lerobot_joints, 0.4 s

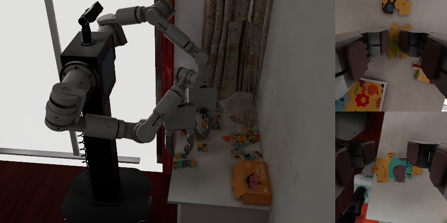R joints 159 -109 49 59 -147 123 -52, 448 -113 34, 2 -8 -100, 98 20 0, 53. L joints 163 -111 -89 -50 149 50 77, 561 59 13, 6 -33 -94, -98 -17 0, 28. Camera 539 -1560 1284, -9 82 -56, 99 10 0
{"right_j1.pos": 159.0, "right_j2.pos": -109.0, "right_j3.pos": 48.9, "right_j4.pos": 59.1, "right_j5.pos": -147.2, "right_j6.pos": 122.8, "right_j7.pos": -52.2, "right_grip.pos": 52, "left_j1.pos": 163.1, "left_j2.pos": -111.2, "left_j3.pos": -89.4, "left_j4.pos": -50.0, "left_j5.pos": 148.5, "left_j6.pos": 50.1, "left_j7.pos": 76.8, "left_grip.pos": 28}

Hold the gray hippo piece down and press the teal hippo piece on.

{"right_j1.pos": 160.2, "right_j2.pos": -108.9, "right_j3.pos": 49.6, "right_j4.pos": 56.9, "right_j5.pos": -149.6, "right_j6.pos": 123.4, "right_j7.pos": -22.0, "right_grip.pos": 51, "left_j1.pos": 163.1, "left_j2.pos": -111.2, "left_j3.pos": -89.4, "left_j4.pos": -50.0, "left_j5.pos": 148.5, "left_j6.pos": 50.1, "left_j7.pos": 76.8, "left_grip.pos": 28}
